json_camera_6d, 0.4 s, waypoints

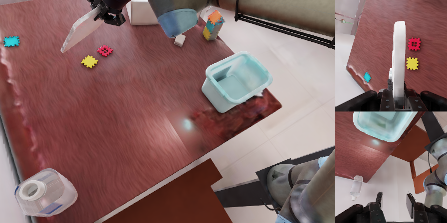R 328 -237 511, -48 85 20, 85 51 -10, 42. L -208 -281 581, -62 5 78, 58 70 41, 13. Camera 686, 17 -45 -88
{"right": {"position": [0.328, -0.237, 0.511], "rotation": [0.186, -0.122, 0.975, 0.855, 0.510, -0.099], "gripper": 0.042}, "left": {"position": [-0.208, -0.281, 0.581], "rotation": [0.526, -0.708, 0.471, 0.577, 0.704, 0.414], "gripper": 0.013}}

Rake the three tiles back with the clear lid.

{"right": {"position": [0.328, -0.237, 0.511], "rotation": [0.193, -0.134, 0.972, 0.852, 0.515, -0.098], "gripper": 0.042}, "left": {"position": [-0.280, -0.311, 0.591], "rotation": [0.526, -0.707, 0.473, 0.547, 0.707, 0.448], "gripper": 0.000}}
